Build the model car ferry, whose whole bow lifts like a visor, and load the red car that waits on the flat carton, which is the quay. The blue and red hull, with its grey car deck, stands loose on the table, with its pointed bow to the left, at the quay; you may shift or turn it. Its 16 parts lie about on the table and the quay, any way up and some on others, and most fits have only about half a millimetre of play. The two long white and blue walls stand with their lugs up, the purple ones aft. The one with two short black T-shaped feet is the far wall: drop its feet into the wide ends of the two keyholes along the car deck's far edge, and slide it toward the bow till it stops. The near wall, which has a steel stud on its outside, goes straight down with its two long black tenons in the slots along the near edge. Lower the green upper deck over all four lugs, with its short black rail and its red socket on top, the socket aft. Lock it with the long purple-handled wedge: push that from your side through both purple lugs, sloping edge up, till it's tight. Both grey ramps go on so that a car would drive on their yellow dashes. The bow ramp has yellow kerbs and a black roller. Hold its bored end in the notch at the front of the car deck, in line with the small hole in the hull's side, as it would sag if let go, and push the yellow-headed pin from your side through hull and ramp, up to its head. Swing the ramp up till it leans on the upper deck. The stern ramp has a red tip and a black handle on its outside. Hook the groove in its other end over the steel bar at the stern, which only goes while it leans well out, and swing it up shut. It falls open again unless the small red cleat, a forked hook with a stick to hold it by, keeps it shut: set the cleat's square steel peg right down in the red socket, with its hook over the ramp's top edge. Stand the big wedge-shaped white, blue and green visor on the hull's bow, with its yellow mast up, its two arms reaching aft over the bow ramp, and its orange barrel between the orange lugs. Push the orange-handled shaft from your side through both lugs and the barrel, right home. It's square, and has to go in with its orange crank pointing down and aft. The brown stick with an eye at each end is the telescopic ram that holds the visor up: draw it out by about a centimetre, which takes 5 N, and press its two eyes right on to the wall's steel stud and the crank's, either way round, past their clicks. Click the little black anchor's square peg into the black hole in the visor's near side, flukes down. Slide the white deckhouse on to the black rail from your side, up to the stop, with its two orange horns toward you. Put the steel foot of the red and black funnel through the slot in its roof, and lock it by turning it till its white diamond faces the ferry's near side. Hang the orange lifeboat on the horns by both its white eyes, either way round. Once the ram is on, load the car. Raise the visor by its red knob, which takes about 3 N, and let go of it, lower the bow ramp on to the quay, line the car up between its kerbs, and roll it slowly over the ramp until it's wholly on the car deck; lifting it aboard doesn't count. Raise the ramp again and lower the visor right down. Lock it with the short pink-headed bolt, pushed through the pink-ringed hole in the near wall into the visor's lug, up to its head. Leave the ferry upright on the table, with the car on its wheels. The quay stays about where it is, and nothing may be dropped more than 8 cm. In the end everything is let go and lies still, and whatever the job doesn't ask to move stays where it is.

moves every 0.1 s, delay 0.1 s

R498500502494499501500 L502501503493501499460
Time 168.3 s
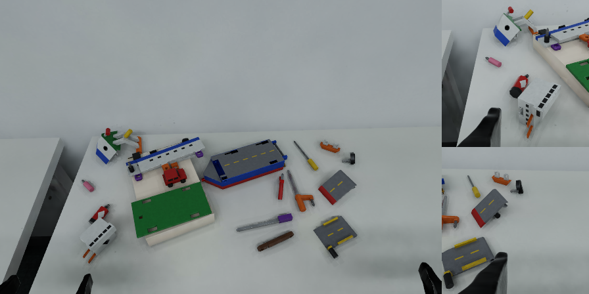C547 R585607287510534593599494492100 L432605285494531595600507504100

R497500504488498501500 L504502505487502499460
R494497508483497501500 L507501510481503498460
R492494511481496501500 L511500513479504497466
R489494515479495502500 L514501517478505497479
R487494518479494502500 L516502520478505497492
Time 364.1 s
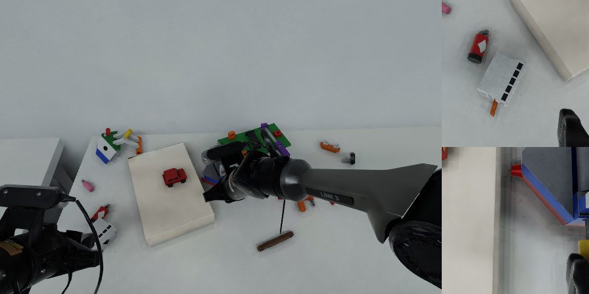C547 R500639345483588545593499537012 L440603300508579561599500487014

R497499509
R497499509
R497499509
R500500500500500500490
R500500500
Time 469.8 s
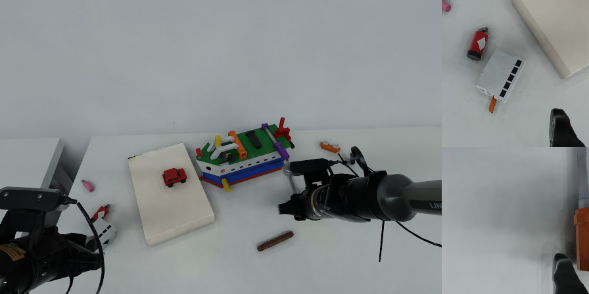C547 R542641334497589546599497511030 L441603299508579560599500487025

R503505505
R503507506
R504507506
R504504504
R504501503
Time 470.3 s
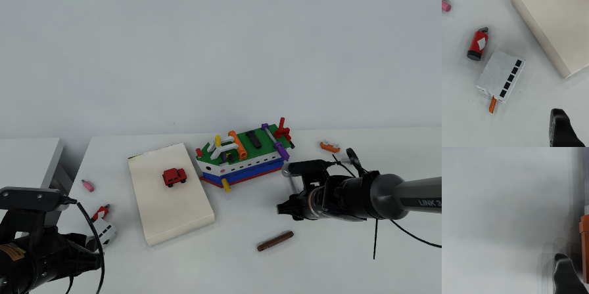C547 R542644335497589546599497511030 L441603299508579560599500487025

R504500502
R504500502
R504500502
R504500501
R503500501
hold
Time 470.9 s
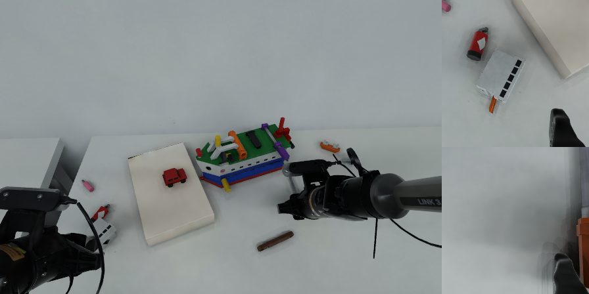C547 R543644336498589546599497511030 L441603299508579560599500487025

hold
hold
hold
R500500500499500500470
R500500500499500500470
R500500500499500500485
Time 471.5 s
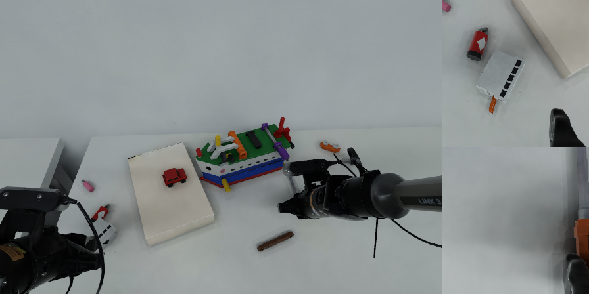C547 R543644336497589546599497511013 L441603299508579560599500487025

R500500499499501500488
R501501499500500500488
R501501499500500499488
hold
hold
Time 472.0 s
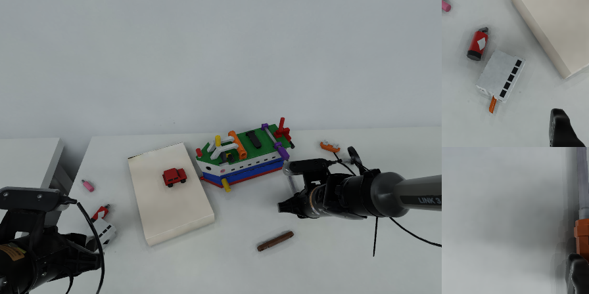C547 R543644336497589546599498510013 L441603299508579560599500487025

hold
hold
R499489499499500501490
R499477498
R496472496498499504490
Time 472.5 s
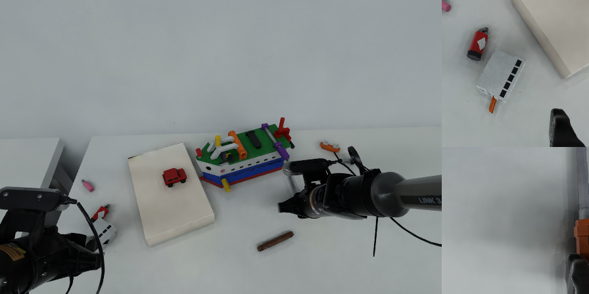C547 R543643336498589545599497511013 L441603299508579560599500487025

R493470495499498506490
R491475493498497508490
R490478492497497510490
R490479490496497511490
R489478489496497512490
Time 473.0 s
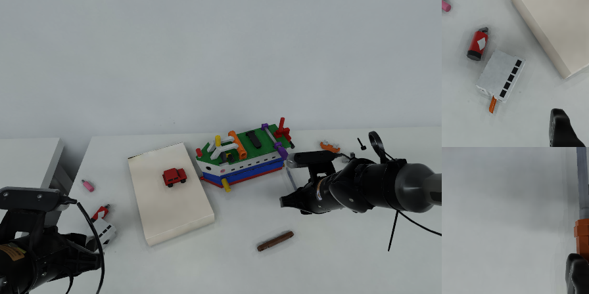C547 R541635332490591540599506513013 L441603299508579560599500487025

R486477487495496514490
R484477486495496515490
R481478486496495517490
R479479487497495519490
R480482491498496519490
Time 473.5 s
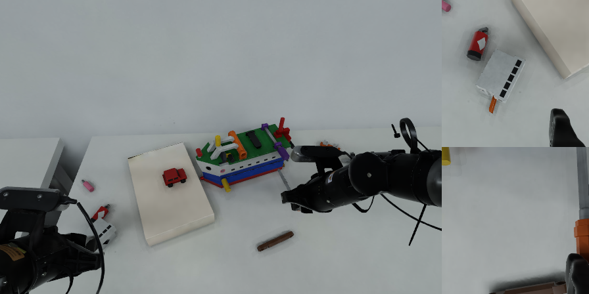C547 R535628327470590532595526516013 L441603299508579560599500487025

R481485494499496518490
R482487497500497517490
R482489498501497517490
R480490499502497517490
R479492500502497518490
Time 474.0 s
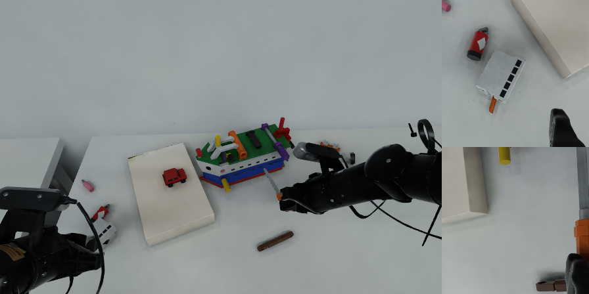C547 R527623325447580529585549519013 L441603299508579560599500487025

R479494500502497519490
R481495500502498518490
R483495501502498515490
R488495501502499511490
R492495504502499507490
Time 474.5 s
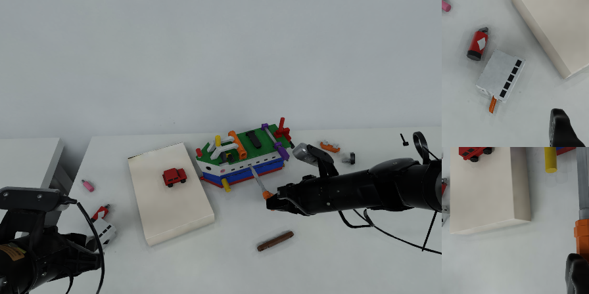C547 R520622325431567528572566522013 L441603299508579560599500487025

R495496506501499505490
R496496508501499505490
R495495510502500505490
R495493511502500505490
R496493509502500504490
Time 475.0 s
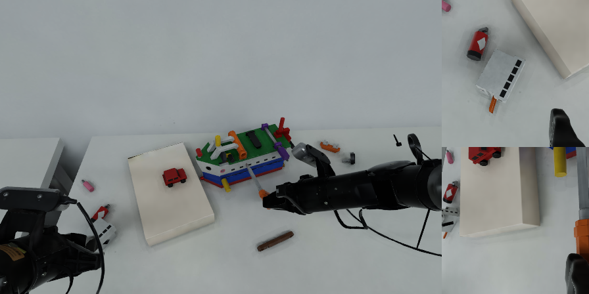C547 R518623326428564527569569522013 L441603299508579560599500487025

R497493507502500503490
R497494504
R498494504
R498494504
R498494503
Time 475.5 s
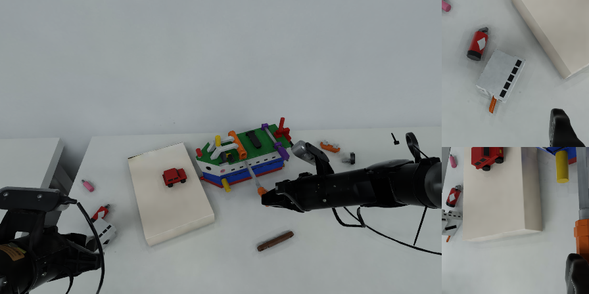C547 R518622327427563528568569522013 L441603299508579560599500487025

R498495503
R499497502
R499498501
hold
hold
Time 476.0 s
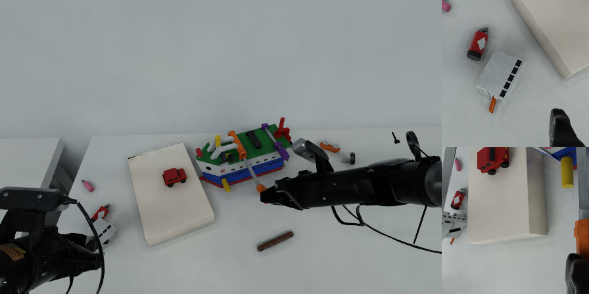C547 R518621328426561529567570523013 L441603299508579560599500487025

hold
R500499502
R500499504
R500499504
R500501503
R501502501
R501502499
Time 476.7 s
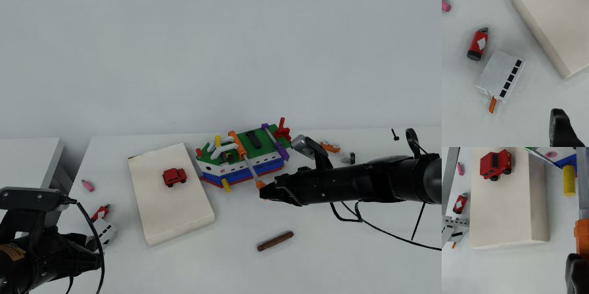C547 R517620330426561529567570523013 L441603299508579560599500487025

R501502498
R501502498
R501502499
R501502499
hold
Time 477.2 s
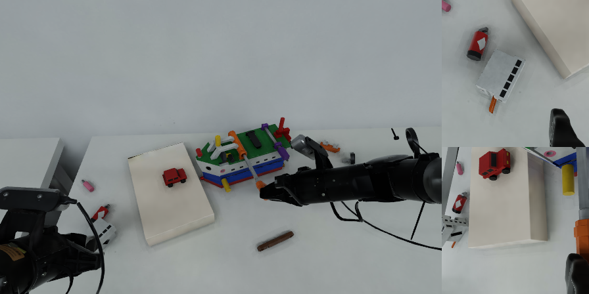C547 R517621330426561529567570523013 L441603299508579560599500487025

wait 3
R499500500500499500490
R499501499
R498500502
R497500505
R497499506
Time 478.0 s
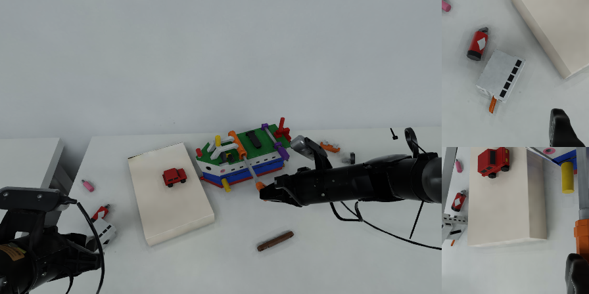C547 R517621330426561528567570523013 L441603299508579560599500487025

R497499505
R497500504
R497500504
R497500503
R497500503
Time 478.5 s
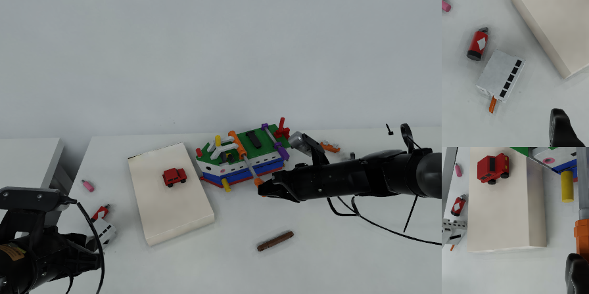C547 R517621332426561528567570523013 L441603299508579560599500487025

R497500503
R498500502
hold
hold
hold
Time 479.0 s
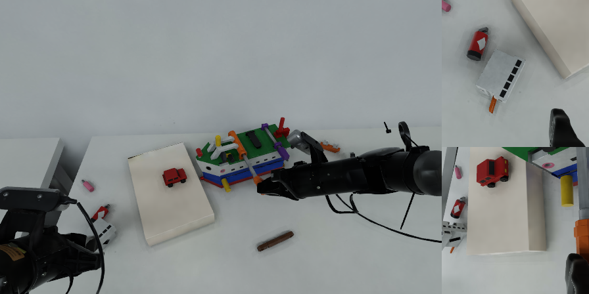C547 R516621333426561528567570523013 L441603299508579560599500487025

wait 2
R498500502
R497500505
R497500506
R497500505
R498500504
R498500504
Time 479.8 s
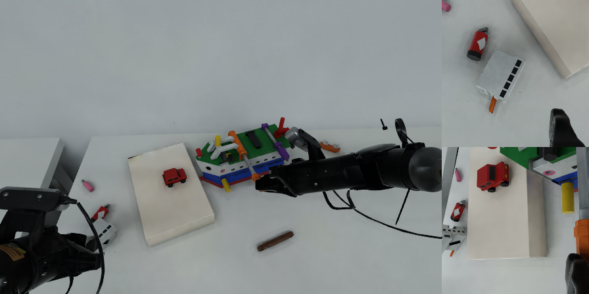C547 R516621335426561528567570523013 L441603299508579560599500487025

R498500504
R498500503
R498500503
R499500502
hold
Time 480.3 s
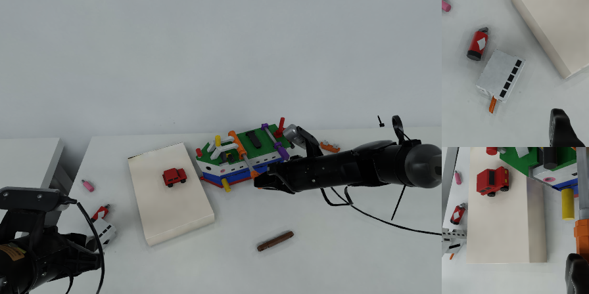C547 R515621337426561528567570523013 L441603299508579560599500487025

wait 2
R499501499
hold
R498501502
R497501505
R497500507
R497500507
R497500507
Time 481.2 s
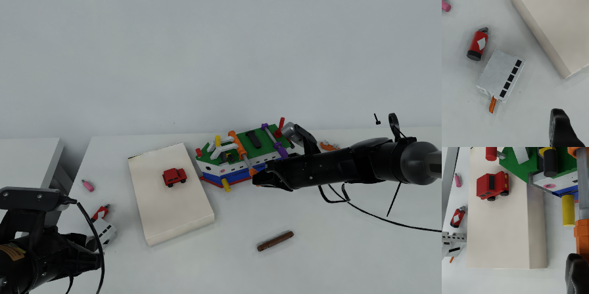C547 R514621339426561528567570523013 L441603299508579560599500487025

R497500507
R497500507
R497500507
R497500507
R497500507
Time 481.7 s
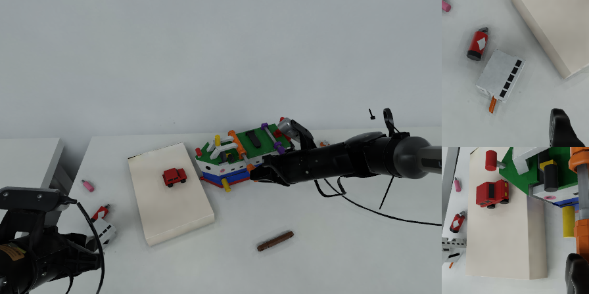C547 R513621342426561528567570523013 L441603299508579560599500487025

R497500508
R497500507500501500490
R497500507
R497500508
R497500508
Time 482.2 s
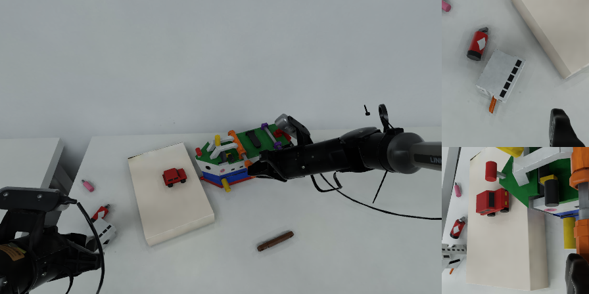C547 R512621345426561529567571523013 L441603299508579560599500487025

R497500508
R497500508
R497500508
R497500508
R497500508
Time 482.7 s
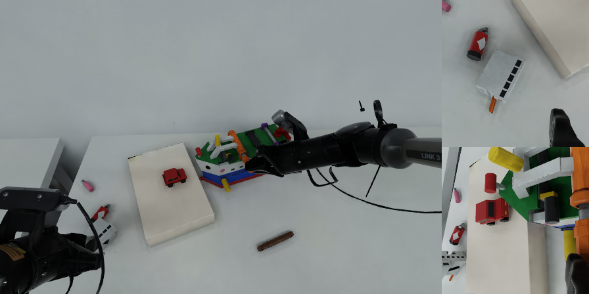C547 R511621348426561529567571522013 L441603299508579560599500488025

R497500508
R498500506
R499501503
hold
hold
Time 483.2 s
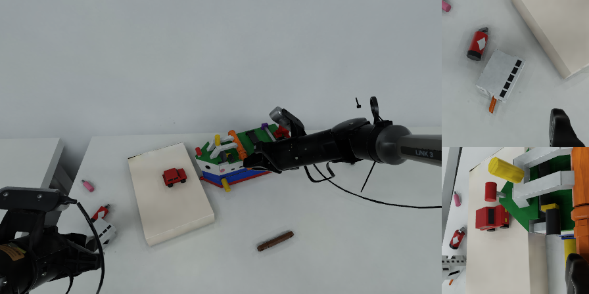C547 R510621350426561529567571522013 L441603299508579560599500488025

hold
R500501501501500499516 L514506502499506501500
R500501501501500499516 L528512504498511502500
R500501501501500500512 L528511505499511501500
L530516506498512502500
R501499502 L534517506498514502500
R501499502 L538519506498516502500
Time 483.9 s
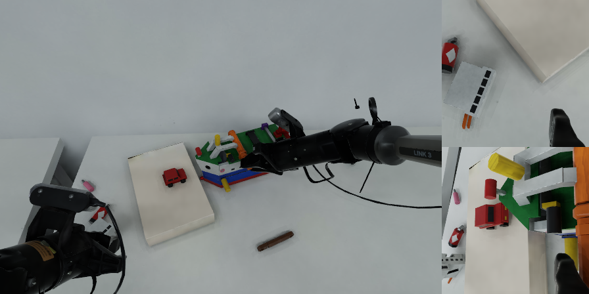C547 R510621350426561528567570524028 L452607301516580558596501472025

R508494499 L539519507498516503500
R515490496500501500500 L540520507498517503500
R518487493 L539518507498517503500
R522485489500501498500 L540516508499517502500
R524486484500501497500 L543515508500517502500
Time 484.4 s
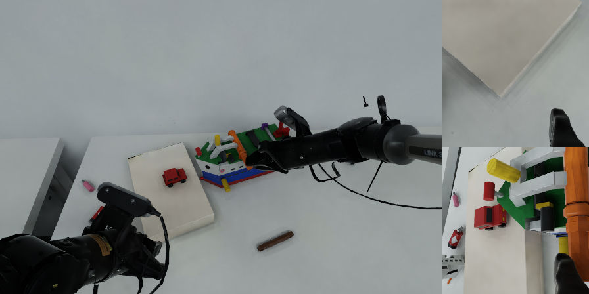C547 R514619349427562530568569523028 L467616303525583550587503451025

R523488482500501496500 L542515508499517501500
R528491477501503493500 L542516508499517501500
R533493474502504490500 L543516508499518502500
R536494473503505488500 L542516507499517502500
R538494473504506487500 L542516507499517502500
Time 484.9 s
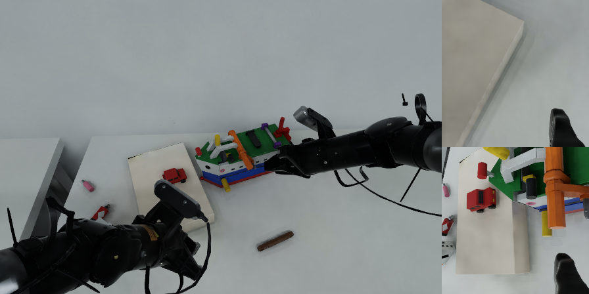C547 R523615342433567533574563523028 L482622306533585542575503434025

R539495472504506487500 L542517506499517501500
R539495472504507486500 L542517506499517501500
R540495473504507486500 L542517506499517501500
R540495473505507486500 L542517506499517502500
R540496473505507486500 L542517504498517502500
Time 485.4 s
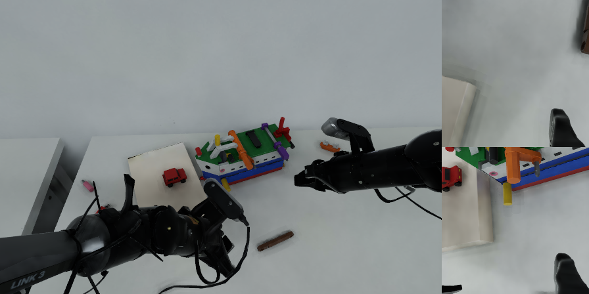C547 R539611329450576542587545521028 L500629310541586532557503418025

R540496472505507486500 L537516501497516502500
R540495473505507486500 L532515499497514502500
R539495475504507487500 L527513497497512502500
R539495475504507487500 L518508496497508501500
R539495474505507487500 L510505495498505501500
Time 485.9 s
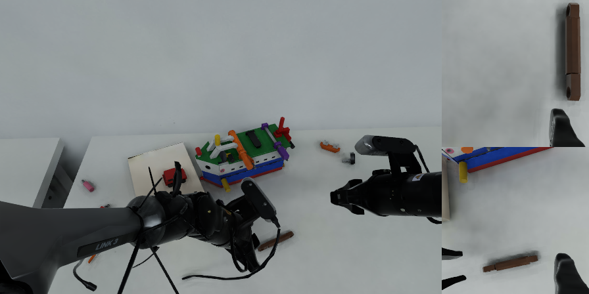C547 R553608318467580550595527517028 L511634312544587524543503410025

R536496475504506488500 L505503495498504501500
R535496475504506488500 L504503495498503500500
R532497476503506489500 L503503495498503500500
R529498478502505490500 L503503495
R525499481502505492500 L502502496
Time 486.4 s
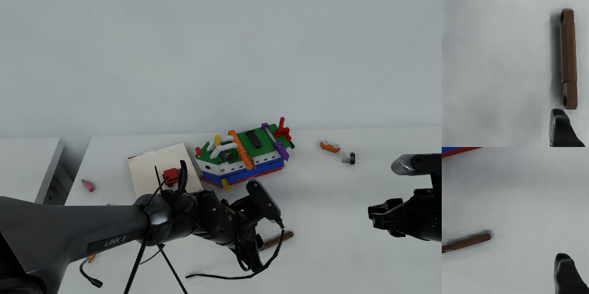C547 R566606309484580558599511513028 L512635312544587522541503409025

R520500485501504494500 L502501497
R517501488501503495500 L501501499
R515501490500503495500 L501500499
R513501491500503496500
R512501491500503496500
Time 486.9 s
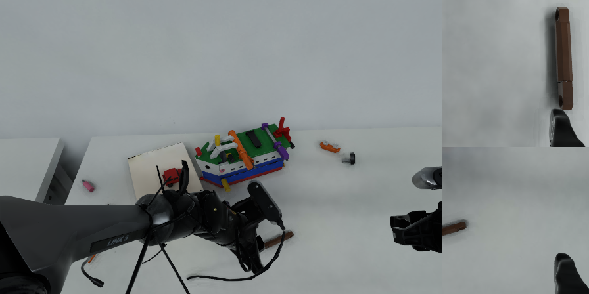C547 R571605305491580560599504511028 L513635311544587521540502408025

R511501491500503497500
R511501491501503497500
R511501492500503497500
R509502494500502498500
R506502496
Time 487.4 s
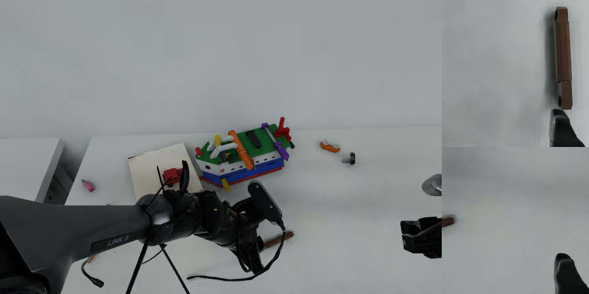C547 R574604302494579561600500509028 L513635311544587521540502408025

R504502497
R503502497
R503502497
R503502497
R502502498
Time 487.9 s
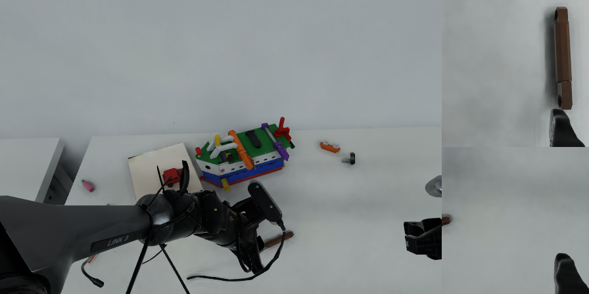C547 R575604302495579561600500508028 L513635311544587521540502408025

R501501499
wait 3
L504507502
L506513503499500499500
L507514503
L506514503
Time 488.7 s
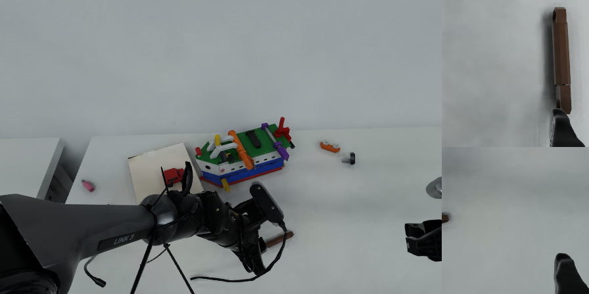C547 R575604302495579561600500508028 L514638311545587519539499408025

L506512505
L505511506
L503507505
L503507505
L503507505
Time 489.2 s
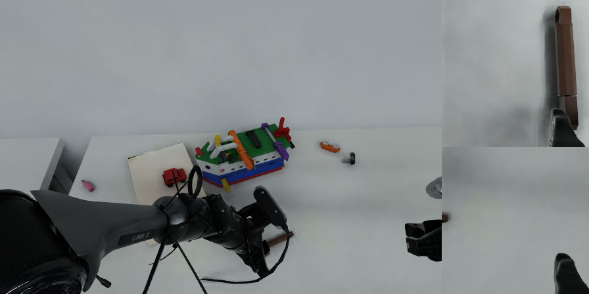C547 R575604302495579561600500508028 L516641311545587518539499408025

L504509505
L503509504
L502506504
L501504503
L500502503
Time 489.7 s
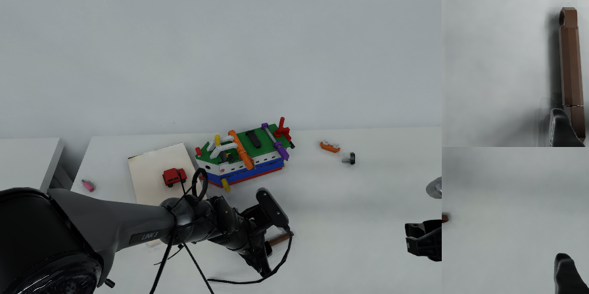C547 R575604302495579561600500508028 L517643312545587518539499408025

L500502503
L499502503
L499502503
L499502502
hold
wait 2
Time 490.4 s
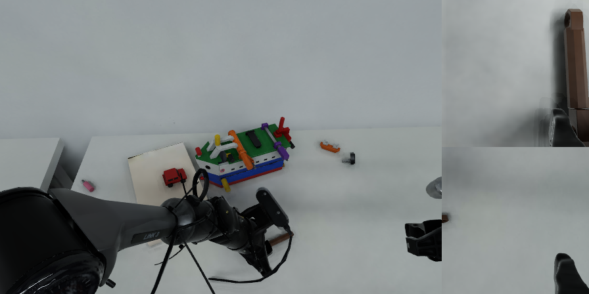C547 R575604302495579561600500508028 L517644313545587519540500408025

hold
L500500500499500500475
L500500500499500500475
L500500500500500500488
L499501499499500500493
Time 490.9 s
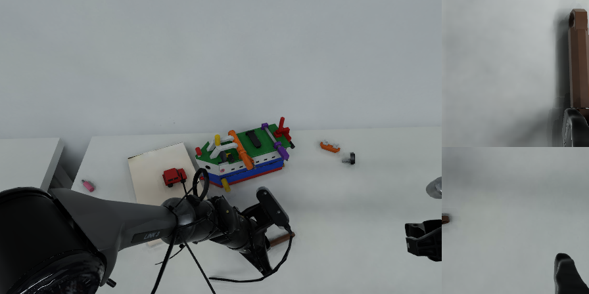C547 R575604302495579561600500508028 L518644313545587520540500408008

L499501499499500500493
L499500499499500500493
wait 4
R498485501499501501500 L499488500501500501493
R497469501 L499477500
R490460506495505505500 L496468499504502503493
R483460509492508509500 L494462499506503504493
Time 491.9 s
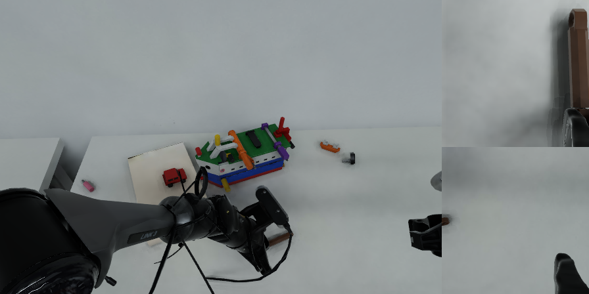C547 R574597302495580560600501506028 L516640313543588520540501408008

R479473511488511512500 L491461498509504506493
R477487512486512514500 L488461497511505508493
R476498512485512514500 L486458496513505510493
R474501512486512515500 L484456496514506511493
R479502508490509511500 L488466498511504508493
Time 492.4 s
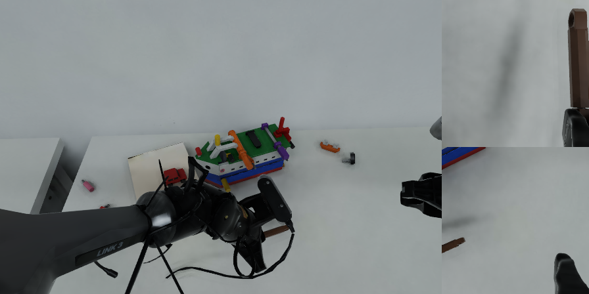C547 R566590307490588547598517488028 L511626311533590528532518407008

R479504508489509511500 L488465500513504509493
R477502510488510513500 L488461501515505510493
R474503513486512515500 L489461504518505512493
R472504513486513516500 L492464507520504513493
R473504513486513516500 L496472510519503512493
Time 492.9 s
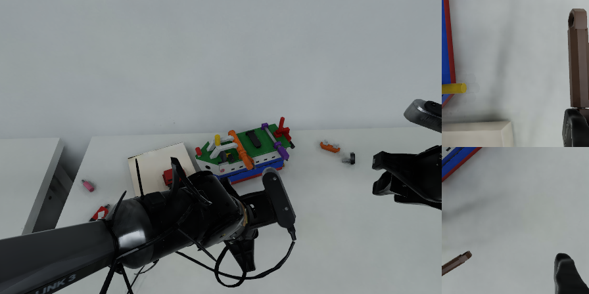C547 R558592311482592534591529469028 L506613311521587544521540411008

R472504513486513516500 L498477512519502512493
R472504513485513516500 L501480515520501512493
R472503513485513516500 L503483517521501512493
R473503513485513516500 L506488519521500513493
R473503513485513516500 L507491520521500513493
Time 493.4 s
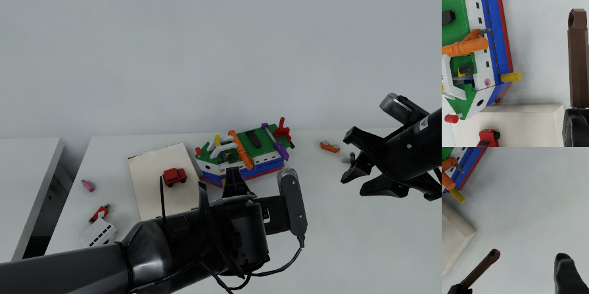C547 R548594317469593521576538447028 L506607316508576565509564424008

R473503513485513516500 L508492520522500513493
R473503513485513516500 L507491520522500513493
R473502513485513516500 L507491519521500512493
R473502513486513516500 L507490517519500511493
R473501514486513516500 L505492511513500506493
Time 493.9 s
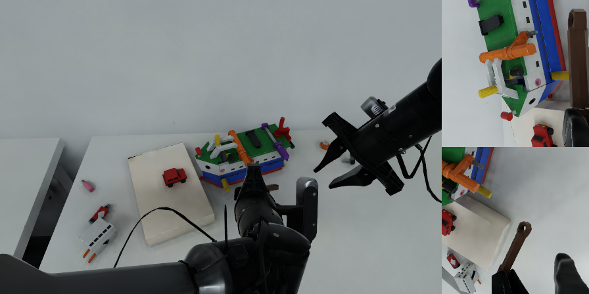C547 R538596322454588511557539427028 L508606324496556583494583444008

R473501514485513516500 L504493506508500503493
R473503513486512515500 L503494503504500500493
R474504511488510514500 L502495501
R477504509490508512500 L502495500
R483501507494505508500 L502496500
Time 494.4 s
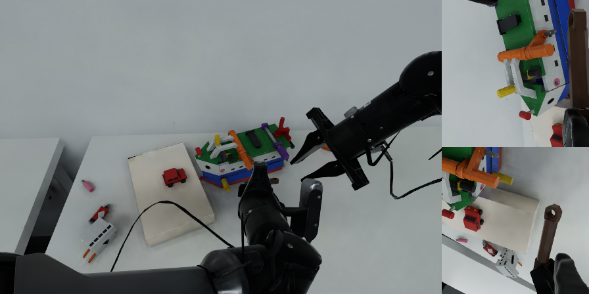C547 R529598326440580504538533413028 L509605325494551586492585449008

R487502505497503505500 L502496500
R489504504499502503500 L501497500
R488506504499501503500
R488507503
R489508502
